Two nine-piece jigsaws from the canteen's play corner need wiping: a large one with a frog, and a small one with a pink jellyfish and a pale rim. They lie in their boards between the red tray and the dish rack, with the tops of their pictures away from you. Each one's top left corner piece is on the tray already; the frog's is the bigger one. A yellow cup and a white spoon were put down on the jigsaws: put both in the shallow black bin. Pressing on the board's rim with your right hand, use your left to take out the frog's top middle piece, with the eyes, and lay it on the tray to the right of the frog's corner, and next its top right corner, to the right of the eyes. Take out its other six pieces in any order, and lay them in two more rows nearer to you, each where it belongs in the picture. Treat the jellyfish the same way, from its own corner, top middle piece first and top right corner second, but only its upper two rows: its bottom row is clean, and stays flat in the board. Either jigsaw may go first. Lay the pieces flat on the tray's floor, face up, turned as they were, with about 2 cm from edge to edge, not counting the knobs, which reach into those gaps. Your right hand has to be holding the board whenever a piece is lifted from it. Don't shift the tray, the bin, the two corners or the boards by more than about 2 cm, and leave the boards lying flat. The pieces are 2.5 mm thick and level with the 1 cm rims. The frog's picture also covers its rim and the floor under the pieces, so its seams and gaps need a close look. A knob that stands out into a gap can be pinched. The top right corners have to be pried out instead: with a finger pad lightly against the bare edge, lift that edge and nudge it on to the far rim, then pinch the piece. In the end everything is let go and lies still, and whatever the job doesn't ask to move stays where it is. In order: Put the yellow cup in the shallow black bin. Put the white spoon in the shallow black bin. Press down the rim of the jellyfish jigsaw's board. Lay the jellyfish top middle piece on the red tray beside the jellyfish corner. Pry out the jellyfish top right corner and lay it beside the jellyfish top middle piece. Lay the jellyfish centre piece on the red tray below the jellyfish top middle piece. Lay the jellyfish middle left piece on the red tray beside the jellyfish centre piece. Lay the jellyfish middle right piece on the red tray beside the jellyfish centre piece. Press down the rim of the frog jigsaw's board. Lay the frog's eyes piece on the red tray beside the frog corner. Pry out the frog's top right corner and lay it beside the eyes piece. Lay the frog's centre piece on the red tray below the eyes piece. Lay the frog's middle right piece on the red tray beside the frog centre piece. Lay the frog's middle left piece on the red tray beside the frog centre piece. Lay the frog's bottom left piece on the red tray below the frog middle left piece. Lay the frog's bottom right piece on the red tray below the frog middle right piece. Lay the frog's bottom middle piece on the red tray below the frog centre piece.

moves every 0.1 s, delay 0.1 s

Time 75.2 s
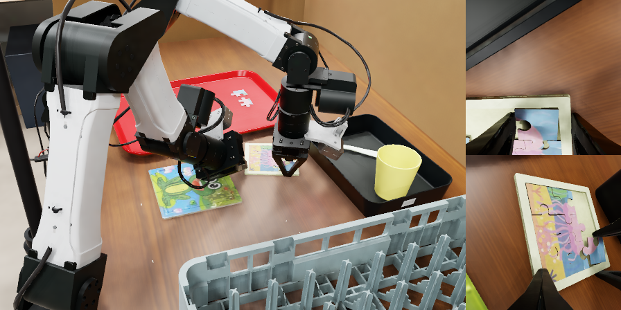C535 R505642437560562551579444475000 L527644436499599513484513402045

R498505496 L497502501
R498505496 L497502501
R498505497 L497502501
R498505497 L500490500499501498500
R498505497 L503477500498501495500
R498505497 L505469500498501492500
R498505497 L507460499497501490500
R498505497 L507458499497501490500
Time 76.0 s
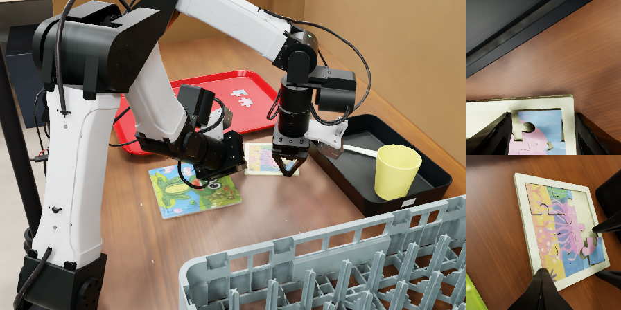C535 R505642437560562551579444475000 L527644436500599512483512402048

R498505496 L508458499497501490500
R498505497 L506464500500524494500
R498505497 L504470500502547497500
R498505497 L504471500504566499500
R498505496 L504471500505576501500
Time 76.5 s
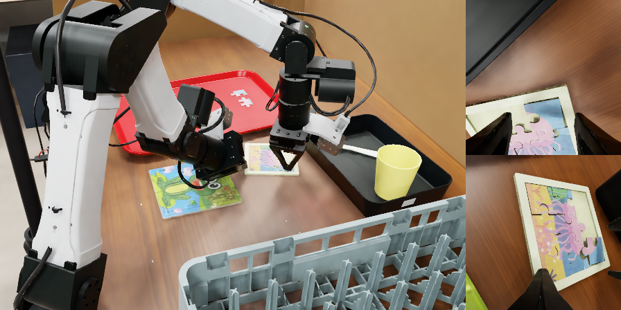C535 R505642437560562551579444475000 L528640436504599512452512413048

R498505497 L503473500503565500500
R498505497 L502474500500552499500
R498505497 L500477501498541499500
R498505496 L498480502496535499500
R498505497 L497482502496533499500
